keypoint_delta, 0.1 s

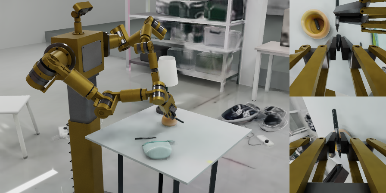R 168 774 1775, 27 72 64, -59 64 -48, 10. L 98 732 1800, 17 97 -19, -11 -17 -98, 10. Camera 862, 0 34 94, 100 0 0

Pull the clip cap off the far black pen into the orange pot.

R502498498495507495508494504 L500499501501502508499499490
